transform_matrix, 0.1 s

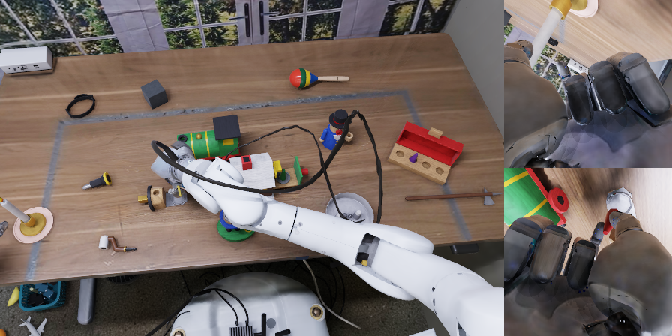R 495 123 53, 4 -8 -100, -94 -33 -1, 9, tips -40 -159 223, -38 -175 223, -17 -148 123, 4 -150 118, 19 -160 112. L 454 509 105, 56 -60 -58, 68 73 -9, 37, tips -70 137 224, -70 184 225, -34 144 125, -13 145 122, 3 153 113. Camera 44 12 879, 50 -9 -86, -17 -98 0
right matrix: 0.327 -0.944 0.036 0.495 -0.941 -0.329 -0.078 0.123 0.086 -0.009 -0.996 0.053; gripper: 0.009; thumb: -0.040 -0.159 0.223; index: -0.038 -0.175 0.223; middle: -0.017 -0.148 0.123; ring: 0.004 -0.150 0.118; little: 0.019 -0.160 0.112
left matrix: -0.472 0.681 0.559 0.454 0.341 0.726 -0.597 0.509 -0.813 -0.091 -0.575 0.105; gripper: 0.037; thumb: -0.070 0.137 0.224; index: -0.070 0.184 0.225; middle: -0.034 0.144 0.125; ring: -0.013 0.145 0.122; little: 0.003 0.153 0.113

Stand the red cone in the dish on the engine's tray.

right matrix: 0.327 -0.944 0.035 0.495 -0.941 -0.329 -0.077 0.125 0.084 -0.008 -0.996 0.041; gripper: 0.000
left matrix: -0.472 0.681 0.559 0.454 0.340 0.726 -0.597 0.509 -0.813 -0.092 -0.575 0.105; gripper: 0.038; thumb: -0.071 0.137 0.224
